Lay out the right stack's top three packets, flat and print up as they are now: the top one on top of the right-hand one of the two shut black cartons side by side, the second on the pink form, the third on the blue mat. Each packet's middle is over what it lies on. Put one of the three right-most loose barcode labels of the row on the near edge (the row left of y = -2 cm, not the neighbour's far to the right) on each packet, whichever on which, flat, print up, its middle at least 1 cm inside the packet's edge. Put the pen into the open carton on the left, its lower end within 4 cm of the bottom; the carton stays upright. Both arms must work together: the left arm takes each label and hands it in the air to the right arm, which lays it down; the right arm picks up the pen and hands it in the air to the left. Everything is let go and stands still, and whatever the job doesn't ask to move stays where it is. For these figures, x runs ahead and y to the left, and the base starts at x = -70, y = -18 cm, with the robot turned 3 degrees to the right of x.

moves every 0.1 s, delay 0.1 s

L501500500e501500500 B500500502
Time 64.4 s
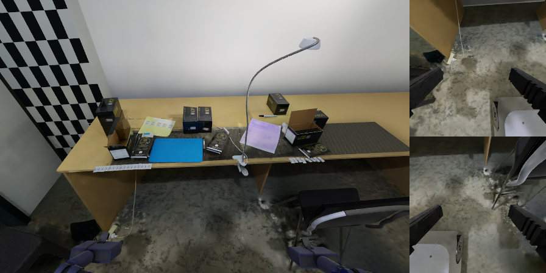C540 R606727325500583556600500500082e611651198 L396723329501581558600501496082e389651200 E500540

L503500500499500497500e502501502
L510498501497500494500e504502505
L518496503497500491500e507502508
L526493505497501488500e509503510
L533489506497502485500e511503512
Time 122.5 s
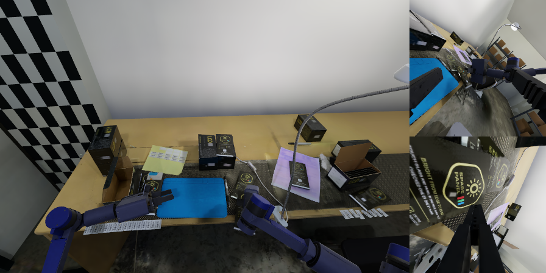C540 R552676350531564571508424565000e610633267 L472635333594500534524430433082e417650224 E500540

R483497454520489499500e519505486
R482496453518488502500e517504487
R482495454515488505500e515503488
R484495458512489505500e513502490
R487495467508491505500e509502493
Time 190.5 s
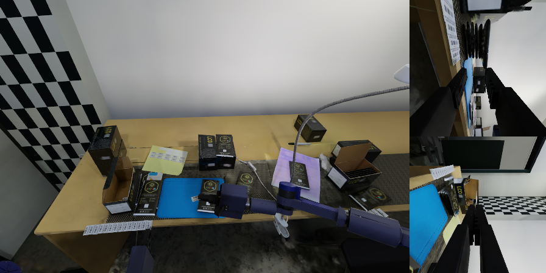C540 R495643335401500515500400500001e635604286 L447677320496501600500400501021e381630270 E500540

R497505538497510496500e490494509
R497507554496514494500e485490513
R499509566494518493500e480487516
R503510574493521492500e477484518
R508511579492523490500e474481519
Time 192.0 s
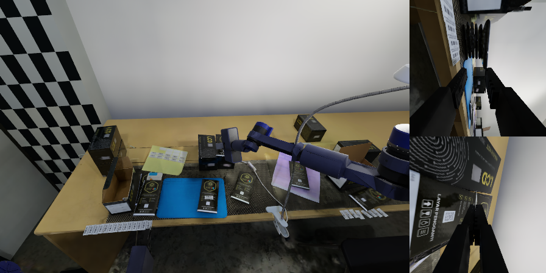C540 R524651416480566572486425565001e599573306 L447677320496500600501400501021e381630270 E500540

R510491501494508497500e486486501
R506494500496504498500e492492501
R502497500e496497500
hold
hold
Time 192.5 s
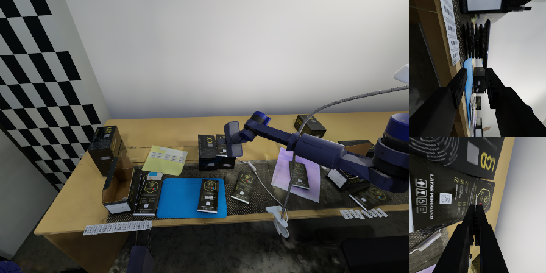C540 R527649416488571569489430570001e594568307 L447677320496500600501400501022e381630270 E500540

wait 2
R499501501 L499506501
R499503501 L499511502
R500504501 L499513502500501500500
R500504500 L499514502
R500503501 L499513503
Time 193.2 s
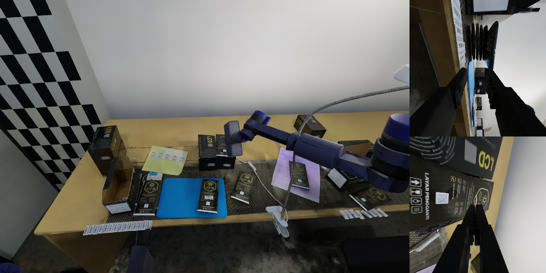C540 R527649417488571570489429570001e593569306 L446681321496500600500400500022e381631269 E500540

R499504501 L499512504500501500500
R499504500 L499509507
R499504500 L499506511
R499504501 L500502513
R500504501 L500500513
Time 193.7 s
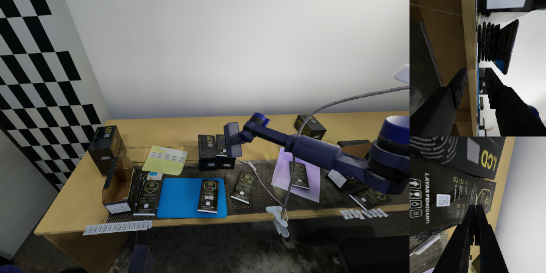C540 R527651418488571570489429570001e592570306 L446686325497500600501400500022e382631269 E500540

R500504501 L500500508500501500478
R500504500 L500500502500501500478
R499504500 L500500500501500500490
R499504501
R499502500500500500514
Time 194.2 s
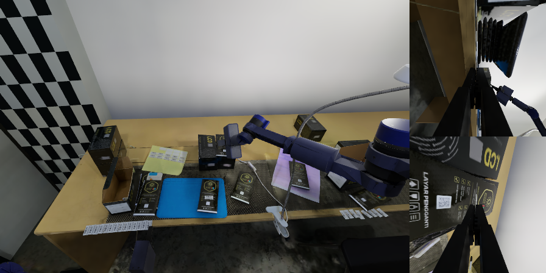C540 R527653418488571570489429570001e591571306 L446686327498500600501400500001e382631270 E500540

R499500500500500500514
R500500500500500500508
hold
hold
hold
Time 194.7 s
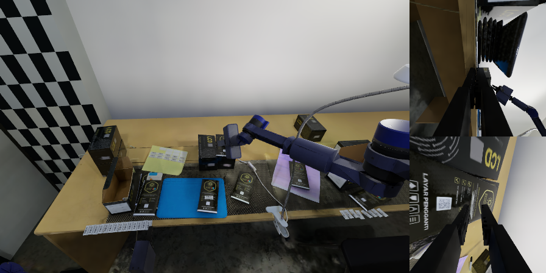C540 R527653418488571570489429570014e590571306 L446686327498500600501400500001e383631270 E500540

L501498495
L503496490
R501503496 L504495488
R502506492 L505496486
R502504490 L504495488
R503502490 L504496489
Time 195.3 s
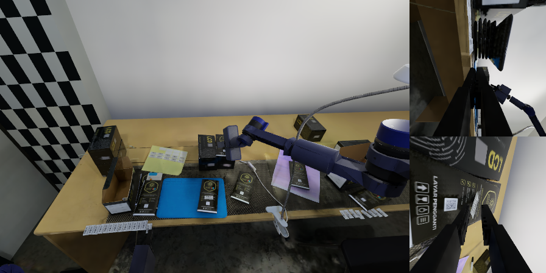C540 R527654416487571570489429570014e592571306 L447684323497500600500400500001e383631269 E500540

R502500494 L503497493
R502499494500500499506 L502496494
R501498492500500500506 L503494494
R501498493 L503494494
R502494496 L503492495
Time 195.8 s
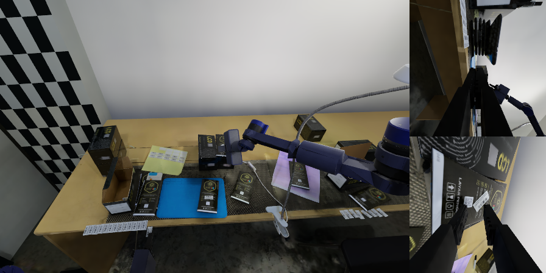C540 R527656411487571569489430570019e597570306 L449682319498500600501400500001e383632269 E500540

R501490497 L503489496
R501488498 L503487497
R500488499 L503487498
R500488499 L503487498
R500487499 L503487498
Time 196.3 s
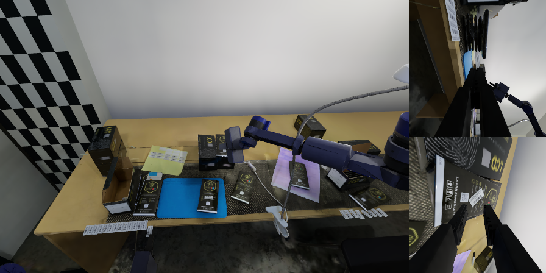C540 R528650410488571569488430570019e599567307 L452676316498500600501400500000e383631270 E500540

R500492500 L501492499
R500498500 L500498500
hold
hold
R499501500501499500500e501501500
R495503500502497502500e504506499
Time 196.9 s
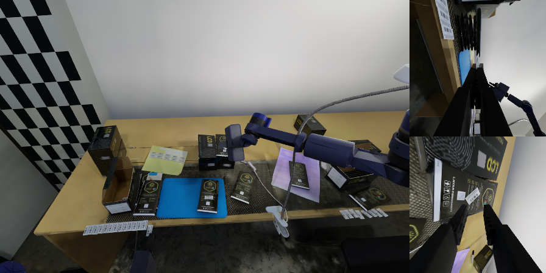C540 R528648410487571569488429570019e601566307 L452674316498500600500400500000e383630270 E500540

R488506500504494504500e508512499
R482508497506491506500e512519497
R477509493508489508500e516524496
R474508489509487510500e519528494
R471506483510484511500e522531491
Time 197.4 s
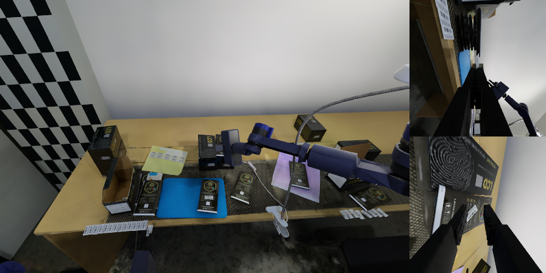C540 R517650408466558574486419558019e608575305 L452674316498500600500400500000e383630270 E500540

R470503476511482512500e524533489
R470499468512481513500e526534486
R472495460512480513500e527535483
R476492452513478512500e527534480
R481490445512478512500e528533478
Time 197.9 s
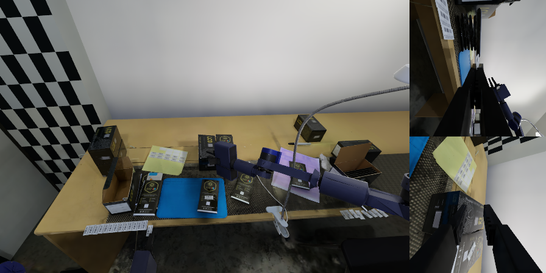C540 R503648392433533567489407536019e619591298 L452674316498500600500400500000e383630270 E500540

R486489439511478511500e527530477
R491490435512478509500e526529475
R497493434512479507500e524525475
R502495436509481507500e522521477
R505498440508482505500e520517478
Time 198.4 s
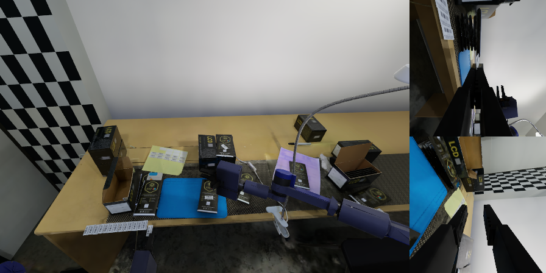C540 R497643359408507538497401512019e632605287 L452674316498500600500400500000e383630270 E500540

R507500446507484503500e517514481
R507501455506487502500e514511484
R507502467504491501500e510507488
R505502480502495500500e506504493
R502501492e502502497
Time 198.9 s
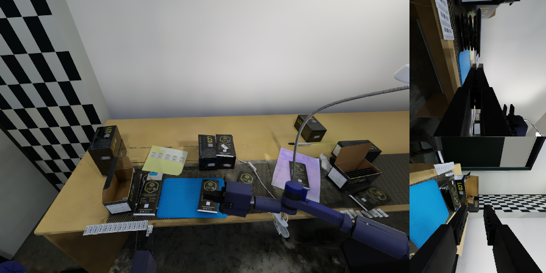C540 R500643337401500516500400501019e639612279 L452674316498500600500400500000e383630270 E500540

R500501498
hold
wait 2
L505496504501502498500e499497504
L517486515504510495500e497489514
L532472528509519491500e494477526
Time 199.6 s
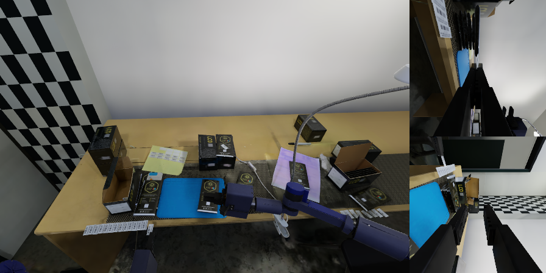C540 R500643335401500515500400500019e640612278 L455671318504497600496400498000e382626274 E500540

L544460535511527489500e493466535
L552454532511534490500e491455541
L553454525510539493500e490446543
L549460516507540499500e489439540
L538470508504538506500e488435535
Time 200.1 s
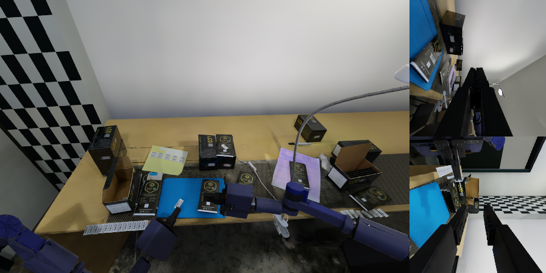C540 R500643335401500515500400500019e640612278 L480652331556479580476403491001e379608290 E500540

L524482503502534511500e489435529
L511493503501528515500e490439521
L500500504501521516500e491448514
L494502505500514513500e494460509
L494501505500507508500e497476505
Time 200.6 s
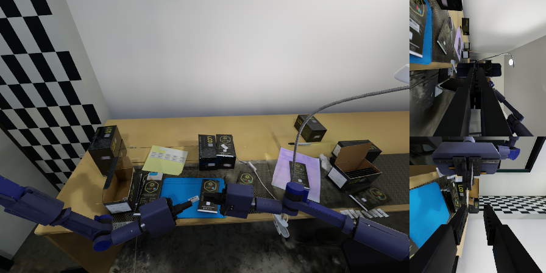C540 R500643335401500515500400500019e640612278 L488647332592498539497400500001e374578303 E500540

L497500502501502503500e499491501
hold
hold
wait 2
R497503500
R494506500
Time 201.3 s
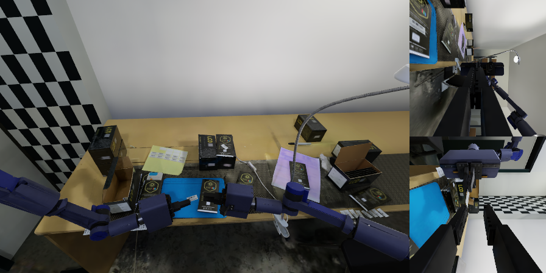C540 R500643335401500515500400500019e639612278 L487647333593500537500400499001e373573304 E500540

R492508501
R492508501
R491507501
R491506501
R490504501
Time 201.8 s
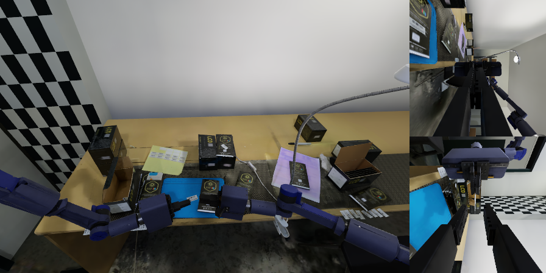C540 R495647336401500515500400501019e634615278 L487647333593500537500400499001e373573304 E500540

R489502501
R489500502
R489499502
R493500501500500500480
R498500500500500500480
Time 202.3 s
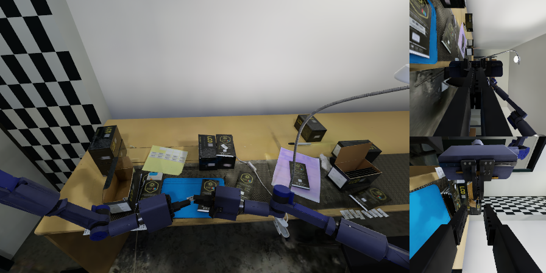C540 R490648336401500515500400501013e630616279 L487647333593500537500400499001e373573304 E500540

R500500500501500500492
hold
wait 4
L500500500500500500522
L500500500500500500522
L500500501500500500513
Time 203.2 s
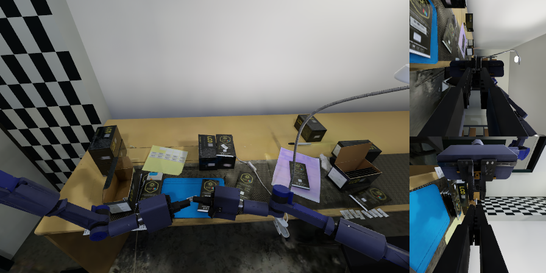C540 R490648336401500515500400500001e630616279 L487648333593500537500400499015e373573304 E500540

hold
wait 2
R504500500 L496500498
R508499499 L493500497
R509500499 L493500497
R508499499 L493499498
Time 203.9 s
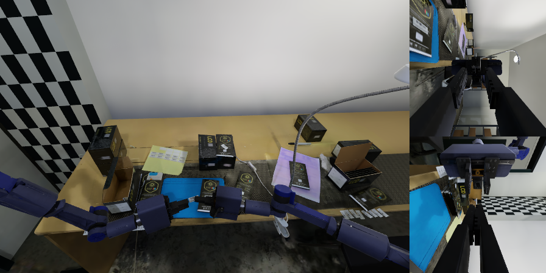C540 R492648336401500515500400500001e631616279 L485648332593500537500400500021e372573303 E500540

R507499499 L493498498
R506499499 L493498498
R505499499 L495499498
R504493500 L497494499
R503488500 L498489500
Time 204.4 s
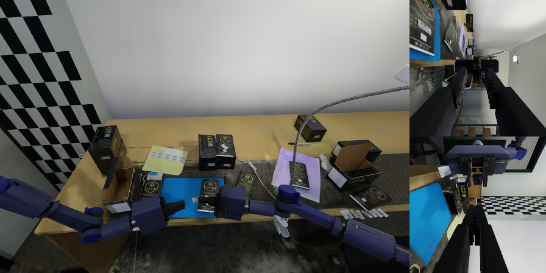C540 R495647335401500515500400500001e635615278 L482646330593500537500400500021e369572303 E500540

R502487500 L498487500
R501487500 L498487500
R501492500 L499492501
R501497500 L500497501
hold
